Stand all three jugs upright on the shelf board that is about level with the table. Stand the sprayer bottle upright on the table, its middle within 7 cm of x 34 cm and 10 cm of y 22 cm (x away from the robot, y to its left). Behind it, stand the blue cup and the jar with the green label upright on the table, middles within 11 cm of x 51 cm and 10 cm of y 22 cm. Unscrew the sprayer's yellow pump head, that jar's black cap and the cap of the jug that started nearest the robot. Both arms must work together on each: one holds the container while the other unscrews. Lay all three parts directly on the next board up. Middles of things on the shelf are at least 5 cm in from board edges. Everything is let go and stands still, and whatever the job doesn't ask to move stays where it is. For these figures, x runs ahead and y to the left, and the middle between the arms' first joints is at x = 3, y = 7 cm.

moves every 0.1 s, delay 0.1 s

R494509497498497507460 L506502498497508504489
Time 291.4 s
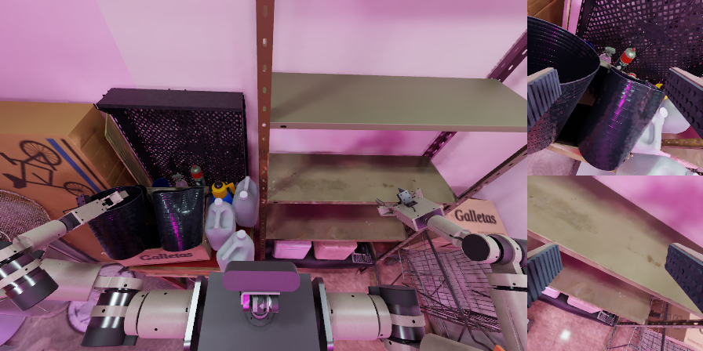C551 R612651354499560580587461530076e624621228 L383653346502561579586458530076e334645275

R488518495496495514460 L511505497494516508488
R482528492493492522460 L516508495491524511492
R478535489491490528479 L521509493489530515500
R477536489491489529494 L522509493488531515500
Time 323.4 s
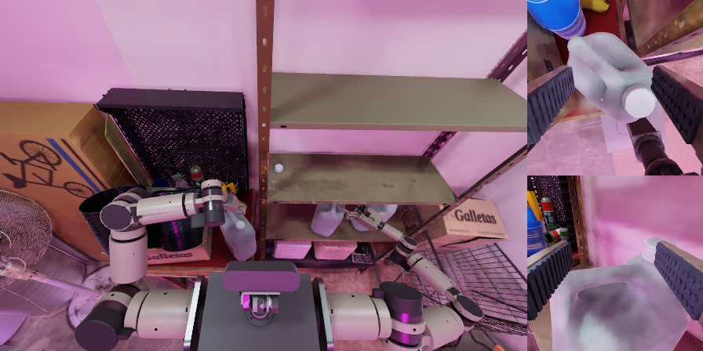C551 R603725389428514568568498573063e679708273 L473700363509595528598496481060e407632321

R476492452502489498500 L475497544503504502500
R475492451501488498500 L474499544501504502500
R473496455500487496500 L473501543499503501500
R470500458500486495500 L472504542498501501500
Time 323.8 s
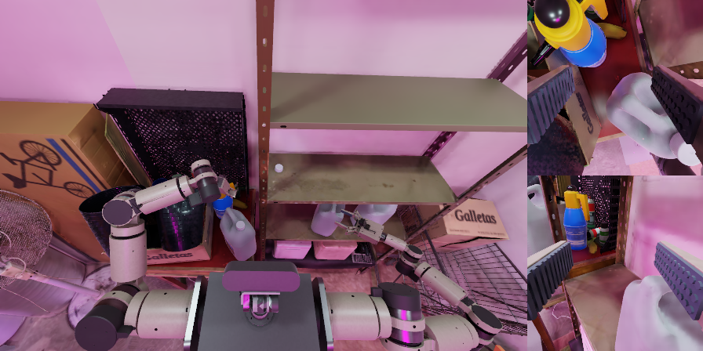C551 R591721367417515553553494585063e682701266 L462698383509595531597500474060e404637327

R466504462498485493500 L471506542497500501500
R463508465497484490500 L472507541496500501500
R459510470497483488500 L480506530497500501500
R456513474495483487500 L489504518498500500500
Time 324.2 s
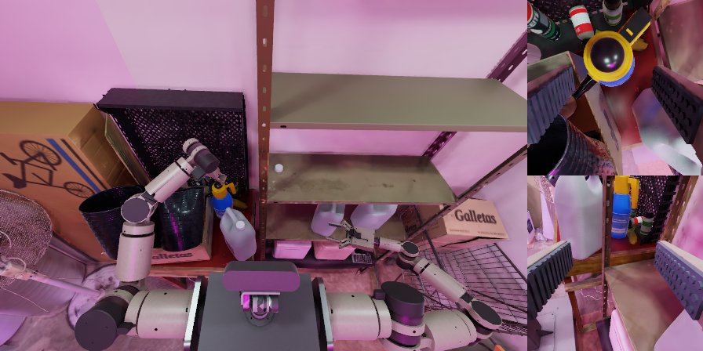C551 R575725350409528530529492595063e681700271 L449700401507596527596500474060e409646332

R456510480496485490500 L495502508
R455507483497487493500e482517553 L501502501
R455501489498492496500e479518547 Le505502500
R456494494499496500500
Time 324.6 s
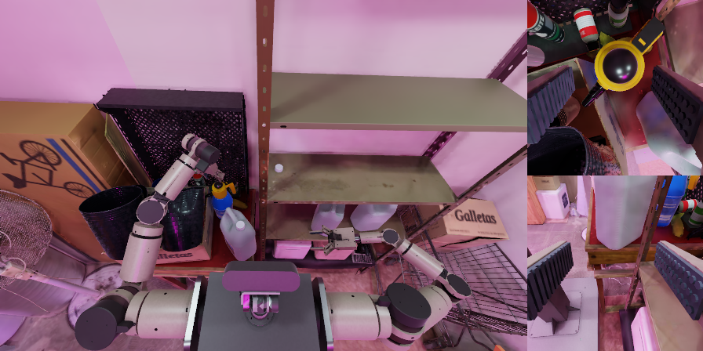C551 R555729341410543509508496600063e675706293 L447701404507596525597500474060e416651333

R457490498500499503500
R457487503500502506500
R458486504500503507500e475517527
R458486505500504507500e473517526
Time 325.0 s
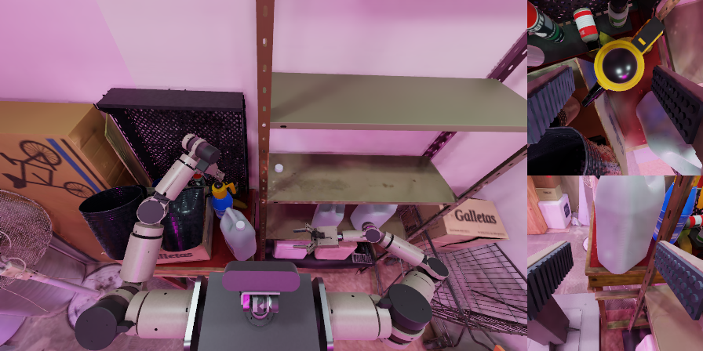C551 R536725342408538510509497600063e666709308 L447701404507597525597500474060e416651333

R457484505500505508500
R458485504501504507500
R458486504501503507500e468503528
R458486505500504507500e462510525
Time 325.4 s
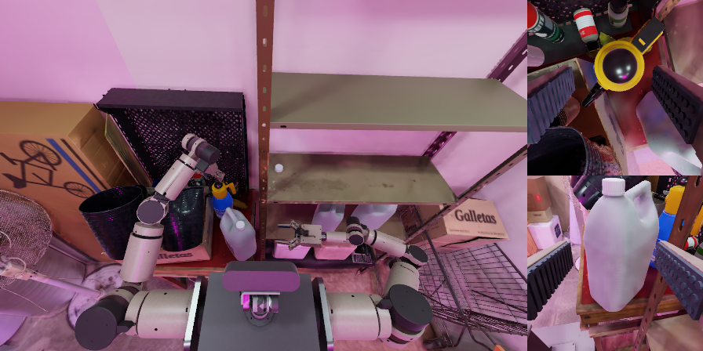C551 R517718345405527517517498599063e654712320 L447701404507597525596500474060e416651333

R457484505500504508500
R457483504500504508500
R469488502500503505500
R480492500500501504500e470530496
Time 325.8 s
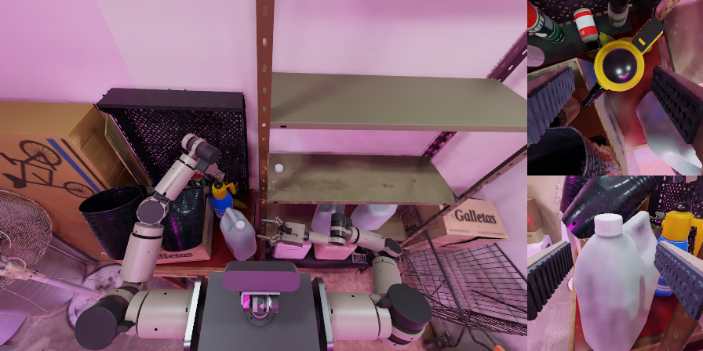C551 R499712348404516524524500597063e637718329 L447701404507597525596500474060e416651333

R491497501e483524493
R498499499
hold
hold
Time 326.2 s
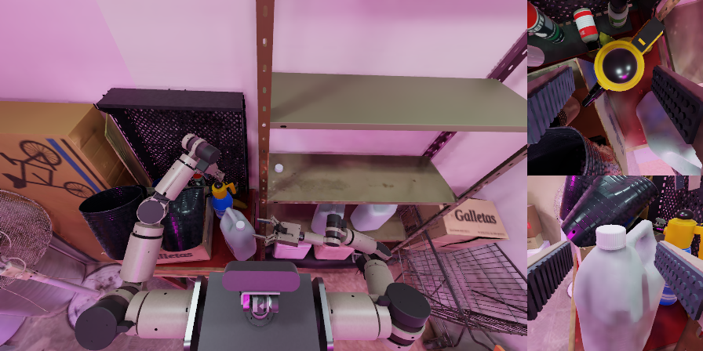C551 R496711348404514524524500597063e630725328 L447701404507597525596500474060e416651334

hold
R493501502 L503510501
R487501503 L506521501
R479502503e474513499 L505527503
R473504504e467516498 L504531506
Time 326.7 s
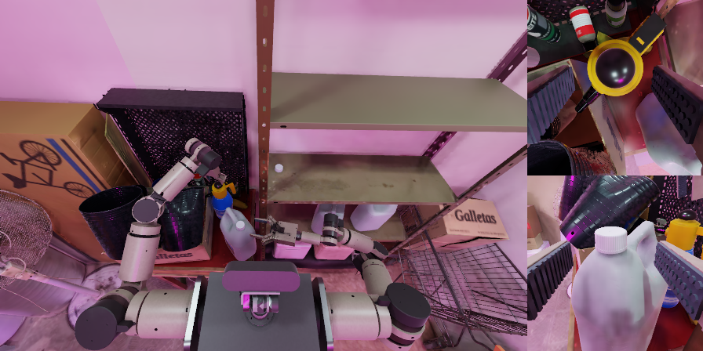C551 R491711349404514524525500597063e626726329 L449707405507596525596500474060e412652335

R472503503 L502523504
R472503504 L500514503
R480502503 L500507502500500500460
R488502501e483510494 L500502500500500500460
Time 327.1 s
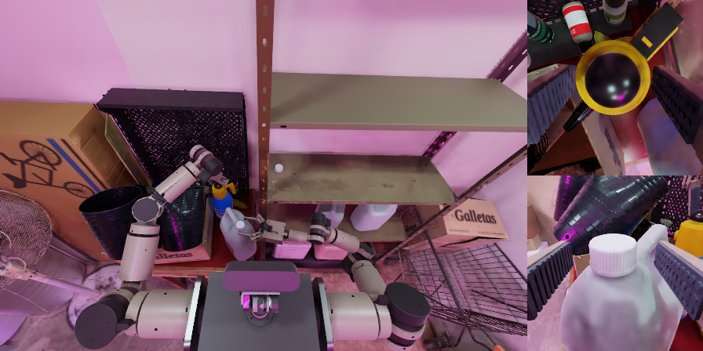C551 R480713351404514524525501597063e614729329 L450716407507596525596500473055e409655337

R494501501500500500460e488510493 L500500500500499500460
R498499499500500500460 L500500500500499500460
R500500500500500500460 L500500500500500500460
R500500500500500500464 L500500500500500500460
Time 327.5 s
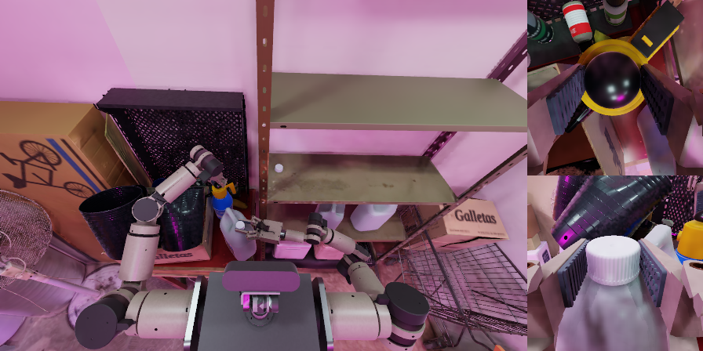C551 R478713351404514524525500597037e610731327 L450716407507597525597500474043e409655337

R500500500500500500464
R500500500500500500464
hold
hold
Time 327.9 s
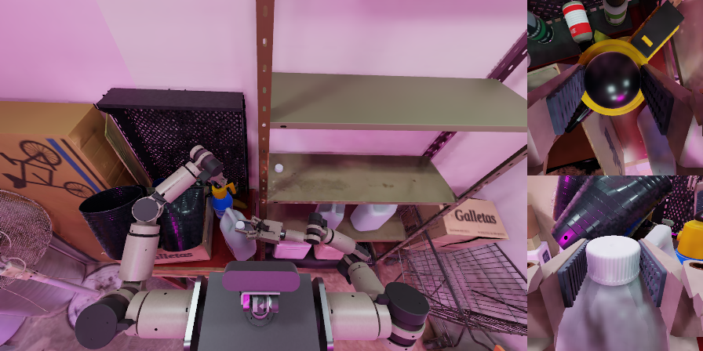C551 R478713351404514524525500597037e610731327 L450716407507597525596500474043e410655337

L500494500
L500488500
R500496500 L500488500
R500491500e493503498 L500490500
R500490500e491505497 L500495500
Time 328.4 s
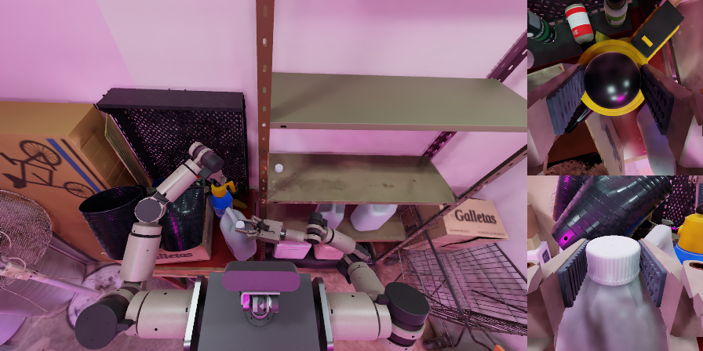C551 R478712351404514524525500597037e610731328 L450712407507597525597500474043e412655336

R500492500
R500496500
hold
hold
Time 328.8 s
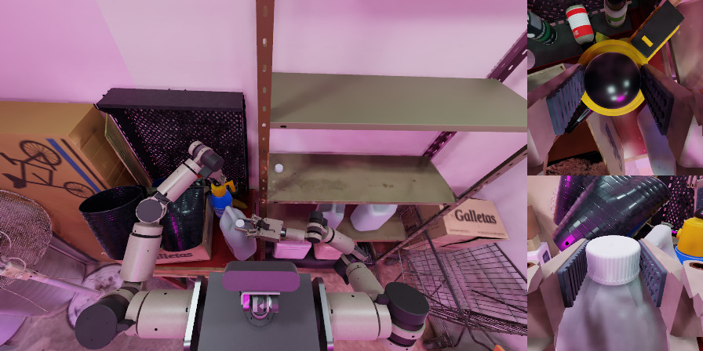C551 R478709351404514524525500597037e609732327 L450711407507597525597500474043e413654336

hold
R512500493500497500490 L508500494500499500490
R524500485500494500490 L516500488500497500490
R538501479500491500490 L524499481500496500490
R549501474500489500490e547508484 L530500475500495500490
R552503476500489499490e542512477 L527500473500494500490
